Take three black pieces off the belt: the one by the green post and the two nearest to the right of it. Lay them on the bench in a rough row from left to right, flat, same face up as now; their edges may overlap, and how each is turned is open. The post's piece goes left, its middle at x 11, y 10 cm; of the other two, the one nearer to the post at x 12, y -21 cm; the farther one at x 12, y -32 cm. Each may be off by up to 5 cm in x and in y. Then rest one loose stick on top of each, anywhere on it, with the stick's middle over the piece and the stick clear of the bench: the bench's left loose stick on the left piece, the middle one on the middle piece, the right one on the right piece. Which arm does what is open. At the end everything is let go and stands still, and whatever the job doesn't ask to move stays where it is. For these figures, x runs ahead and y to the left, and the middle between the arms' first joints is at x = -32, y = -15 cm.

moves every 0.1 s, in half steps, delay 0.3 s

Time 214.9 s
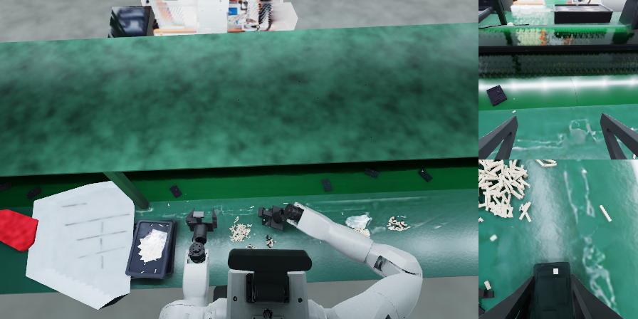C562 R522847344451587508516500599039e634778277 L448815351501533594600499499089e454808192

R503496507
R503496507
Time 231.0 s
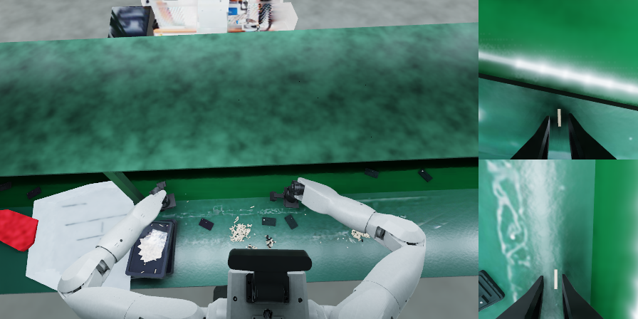C562 R548848367485599500502500600020e633757300 L398848365495599514597501526020e362756264

R502510498 L502514500
R502510498 L502514500
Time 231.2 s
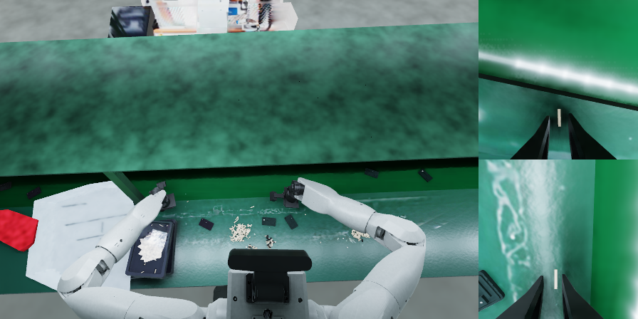C562 R548848367485599500502500600020e633757300 L398848365495599514596501526020e362755264

R502510498 L504514501
R502510498 L504514501
R502512498 L504514501
R502510498 L504514501
R502510500500500498480 L502512500500498498480
R502510498500500498480 L502510500500498498480
R503510507504500499493 L510510502501498494493
R502510511506498499500 L515506497
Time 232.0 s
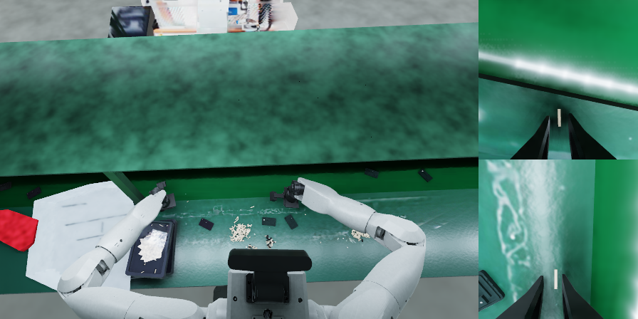C562 R548848367485599499502501600014e633757300 L397848365494599514596502526014e362755264

R502500511506498499500 L513484494
R502488511506500499500 L511466494500502498500
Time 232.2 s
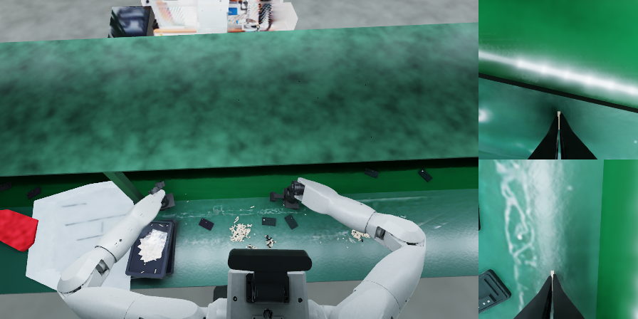C562 R548848365485599498502503600002e633757300 L396848366494599514596502527002e362755264

R505468495e515498484 L543446477500516500499e481460494
R507448475e526490478 L568432463500528502499e479454494
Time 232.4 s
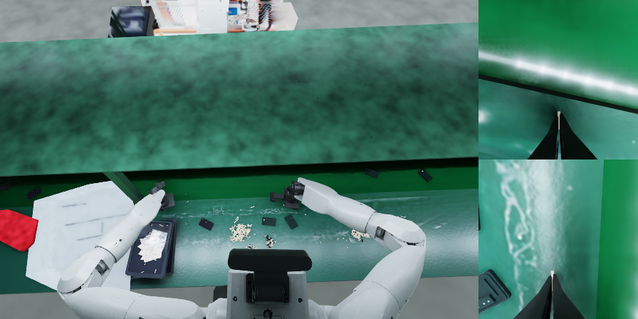C562 R548848366485599498502503600002e633757300 L396848366495599515596501528002e362755264

R511460441 L599442457502534502499
R521482418 L616464456504536503499
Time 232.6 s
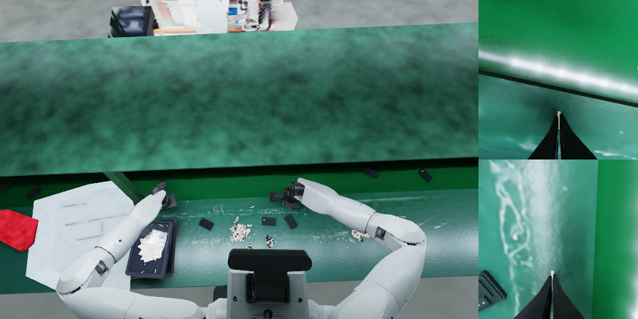C562 R548848366485599501501499600002e634757300 L400846364498599514597499526002e361754263

R521492418 L628486444500538500499
R518500424 L634500433498538500499
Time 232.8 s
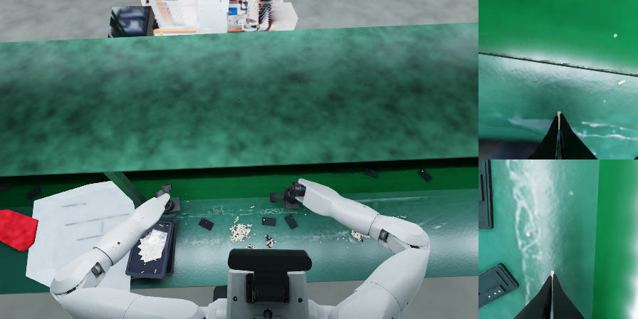C562 R548843363485599501501499600002e636756297 L408842359498599514599499516002e359750263

R512502445 L618502440498534500499
R509504459 L605502450500530500499e515516529
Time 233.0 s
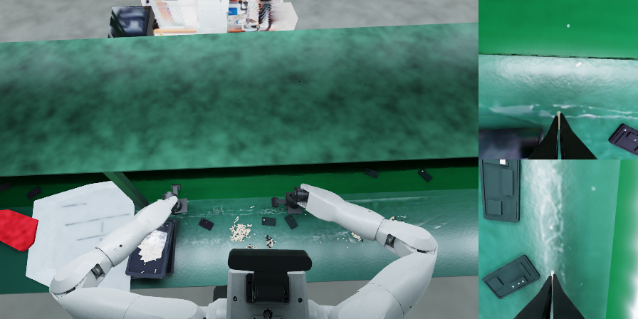C562 R550841356485599502501498600002e640755293 L419838356500599516600500504002e359751263

R505508472 L571514466500522502499e513506531
R503512482 L547514488504518503499
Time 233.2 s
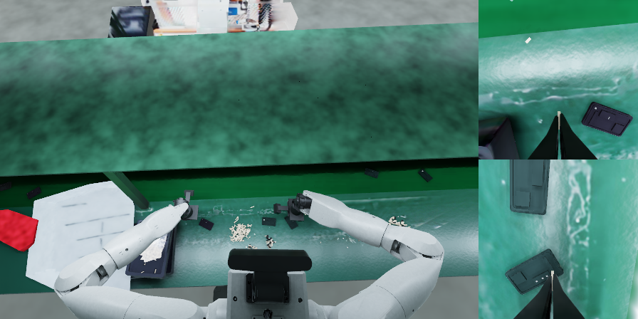C562 R552842349485599502501499600002e644755289 L433839349502599515600499492002e361753264

R499512492 L520504512506510501499
R499510496 L506508509504506503499
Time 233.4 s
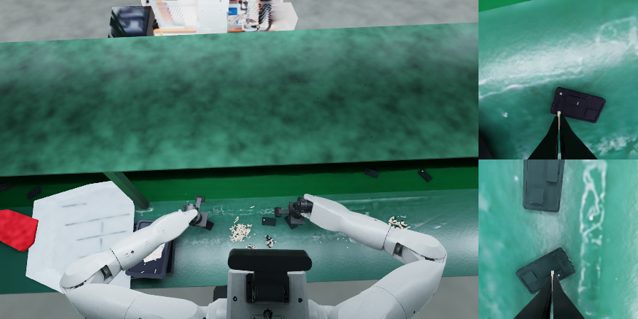C562 R552843346485599502501499600002e645755287 L443842341504599513598498482002e363756266

R500506500 L495512503e499486518
R498506500 L493510503e496480520
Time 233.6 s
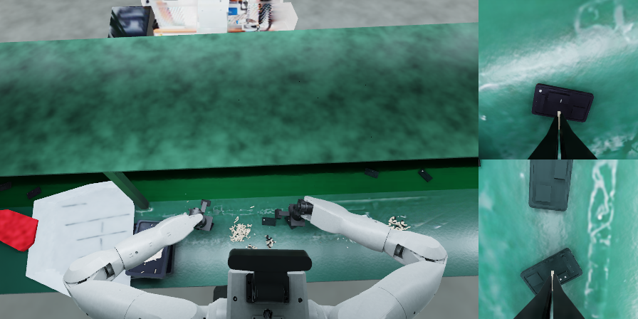C562 R552844344485599501501499600002e645755286 L447844340505599514597499477002e364757268

L494496509
R494498499 L493488517
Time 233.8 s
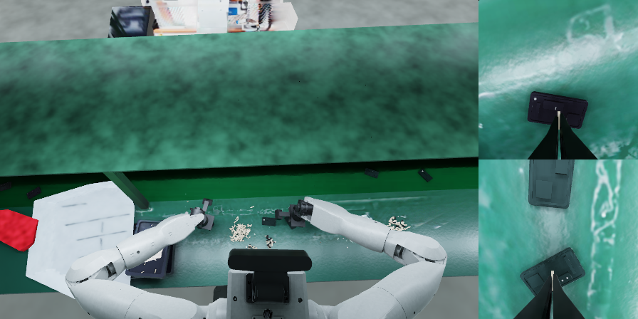C562 R553846344486599501502499600002e645756285 L448845341505599515597499476002e364757269

R496496499 L492492509
R496496499 L493494505
